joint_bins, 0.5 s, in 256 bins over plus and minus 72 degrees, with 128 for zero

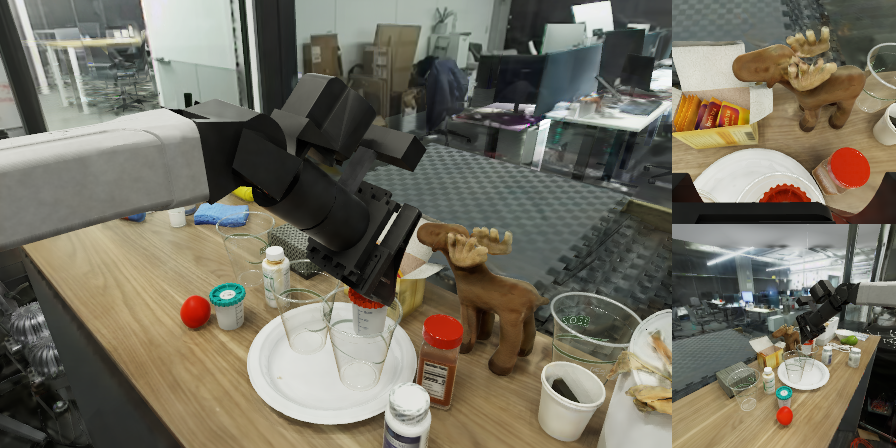R joints -7 144 146 -44 0 0, 623 -79 139, 73 -10 -67, -13 -99 1, 49. Camera 301 -334 426, 65 62 -45, 69 -72 0

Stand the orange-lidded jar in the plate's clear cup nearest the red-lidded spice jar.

128 134 132 129 127 128 152
